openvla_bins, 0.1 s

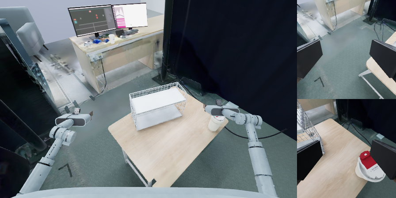R 422 48 947, 2 -14 99, 100 2 -1, 88. L -420 94 924, -3 -17 99, 100 2 3, 88. Base. Camera 946, 1 -71 -71

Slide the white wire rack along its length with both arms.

128 128 128 128 128 128 254 128 128 128 128 128 128 254 132 127 130
